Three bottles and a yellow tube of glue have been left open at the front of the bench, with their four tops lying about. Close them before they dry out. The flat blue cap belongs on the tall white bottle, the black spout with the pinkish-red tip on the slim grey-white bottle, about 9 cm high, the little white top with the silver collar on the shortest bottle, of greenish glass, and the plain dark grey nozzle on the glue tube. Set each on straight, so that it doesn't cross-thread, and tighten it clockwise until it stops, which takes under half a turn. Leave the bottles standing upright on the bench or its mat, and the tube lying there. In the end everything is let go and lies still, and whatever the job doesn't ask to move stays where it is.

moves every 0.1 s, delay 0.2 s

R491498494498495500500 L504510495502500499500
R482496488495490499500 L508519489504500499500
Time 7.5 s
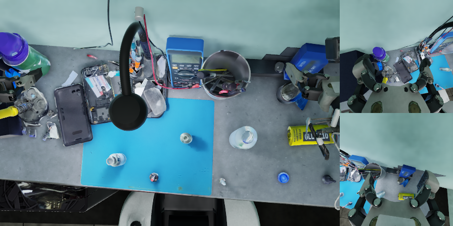C583 R562650294488556582599500514121e614656193 L414650293520558579597500476120e392657179

R480493487495489498500e513481510 L511527482505500498500
R480492487496489498500e516476510 L511528479507500498500e520510451
R482493487496490498500 L510530477506500497500e522506449
R480495487496489498500 L510531474506502497491
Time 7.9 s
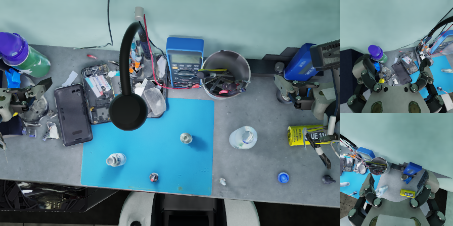C583 R554650289478562575596501528121e617652196 L417656289520551584597501476120e399661168

R479496487496489498500e508483512 L509530474506503497491
R478496487496489498500e509479513 L508530473506502497494
R490496493498494497500 L505519483503501499500
R487499492497493497500 L506520482502505498485
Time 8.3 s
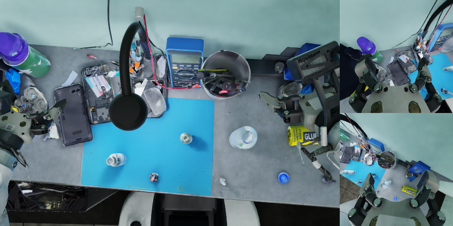C583 R546648282468567566590501543121e619646200 L421667280525540588596501473112e409662149

R480501487495489497500e503487513 L509521479506509497485
R479500487496489498500e504483512 L504527477504508497491
R481502488497489496493 L505526477504510497487
R476506484495486496493 L507527475506513497488
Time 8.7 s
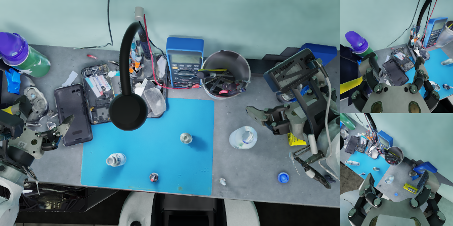C583 R539648278462572558585501553121e620642204 L425673274533533589594500465098e414659140

R480504487496490498500e498490513 L504522482503509498492
R481505488496490497489e500486514 L504522482502509497486e483488497
R479509485496487494489 L509522477505514496488e475485500
R482507489497490496493 L505523481502510498493
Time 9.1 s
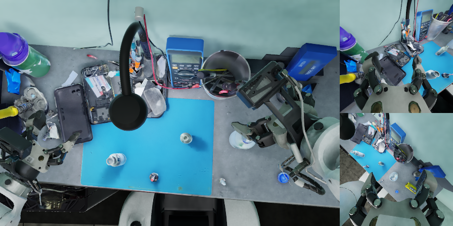C583 R530650271457577546574501567113e618639211 L428683264549523584587500450083e414656135

R481509489497490497488 L505521482502510497488
R478513486496487495489e494489517 L510522477504514496488e472488512
R482510488497490496493e499483514 L506520484501510497493e468485512
R485510491498490495488 L507522481500511498500
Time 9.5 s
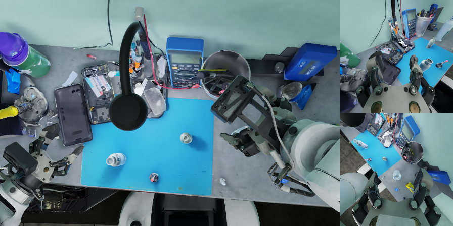C583 R522655265455583534562501579097e615638217 L432690256564515576576501436066e407652136

R481515487497487494489 L511523477502514497500
R483513488497490496493 L508521482500511498500e476490520
R484513489498490496488e493487514 L509520484500511499500e474489524
R481517488498487494488e491484518 L513524478500515500500
